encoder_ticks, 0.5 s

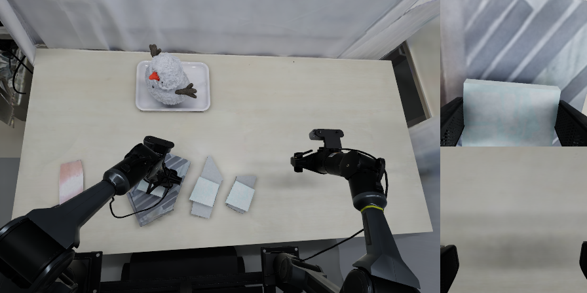R joints -16 86 -54 8 48 -23, 307 -370 155, 26 1 -97, 3 -100 0, 98. L joints -39 109 -65 -1 51 -18, 268 91 74, -2 0 -100, -33 -95 1, 73. Camera 154 -1 871, 25 -13 -96, -1 -99 13
1862,3031,1432,2137,2591,1789,98,1601,3292,1306,2033,2629,1840,73

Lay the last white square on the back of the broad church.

1862,3031,1432,2137,2591,1789,99,1591,3334,1319,2030,2567,1834,33
